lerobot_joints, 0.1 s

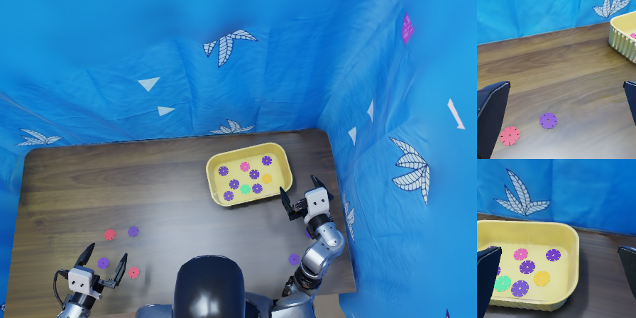R joints -26 -7 -31 -48 -23 73 69, 305 -193 187, 90 32 -30, 32 -95 -8, 82. L joints 12 17 78 -41 -22 49 -82, 155 285 180, 91 -32 -27, -33 -94 2, 82. Camera 75 -44 1091, 32 0 -95, -4 -100 -1
{"right_j1.pos": -26.3, "right_j2.pos": -6.9, "right_j3.pos": -31.4, "right_j4.pos": -48.2, "right_j5.pos": -23.1, "right_j6.pos": 72.9, "right_j7.pos": 68.7, "right_grip.pos": 100, "left_j1.pos": 11.8, "left_j2.pos": 17.4, "left_j3.pos": 77.9, "left_j4.pos": -40.9, "left_j5.pos": -21.9, "left_j6.pos": 48.6, "left_j7.pos": -82.0, "left_grip.pos": 100}

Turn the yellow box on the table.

{"right_j1.pos": -26.3, "right_j2.pos": -9.2, "right_j3.pos": -30.1, "right_j4.pos": -47.8, "right_j5.pos": -23.2, "right_j6.pos": 73.3, "right_j7.pos": 69.7, "right_grip.pos": 88, "left_j1.pos": 11.8, "left_j2.pos": 17.4, "left_j3.pos": 77.9, "left_j4.pos": -40.9, "left_j5.pos": -21.9, "left_j6.pos": 48.6, "left_j7.pos": -82.0, "left_grip.pos": 100}
